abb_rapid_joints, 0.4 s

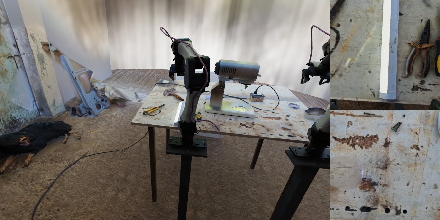R joints -12 75 91 -79 -6 -11, 278 -351 306, 45 1 -89, 2 -100 0, 90. L joints 20 75 87 -76 8 18, 274 382 293, 45 1 -89, -1 -100 -2, 64. Camera -774 325 649, 87 12 -48, 14 -99 0
T_ROB_R: MoveAbsJ [-11.8,75.3,90.6,-79.0,-5.6,-11.3], vmax, fine, tool0;
T_ROB_R: g_MoveTo 89.6;
T_ROB_L: MoveAbsJ [19.6,74.8,86.6,-76.1,8.1,18.3], vmax, fine, tool0;
T_ROB_L: g_MoveTo 64.4;

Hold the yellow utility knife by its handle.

T_ROB_L: MoveAbsJ [42.4,87.6,80.1,-63.9,27.7,57.4], vmax, fine, tool0;
T_ROB_L: g_MoveTo 63.9;
